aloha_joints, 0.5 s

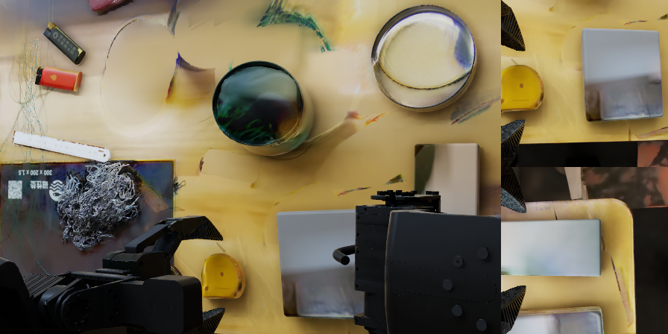R joints -23 -36 64 -102 65 -30 76, 244 -101 9, 0 0 -100, 2 100 0, 86. L joints -24 60 -79 -131 6 59 -23, 188 158 16, 2 -25 -97, -100 -3 -1, 82. Camera 297 -196 718, 3 42 -91, 1 -91 -42
[-0.415, 1.051, -1.371, -2.283, 0.102, 1.030, -0.409, 0.87, -0.398, -0.633, 1.120, -1.786, 1.132, -0.516, 1.319, 0.91]

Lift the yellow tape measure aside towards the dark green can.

[-0.405, 1.049, -1.366, -2.272, 0.105, 1.020, -0.401, 0.42, -0.398, -0.633, 1.120, -1.785, 1.131, -0.516, 1.319, 0.91]
